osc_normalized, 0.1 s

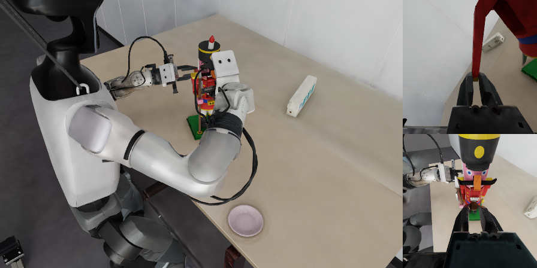R 311 -47 185, 26 83 -50, 96 -30 1, 18. L 365 129 132, 95 -30 0, -17 -54 -82, 11. Camera -66 -547 624, 40 61 -69, 83 -56 0

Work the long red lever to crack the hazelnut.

[0.000, 0.000, 0.000, 0.000, 0.000, 0.000, 0.89, 0.000, 0.000, 0.000, -0.005, 0.002, 0.000, 1.00]
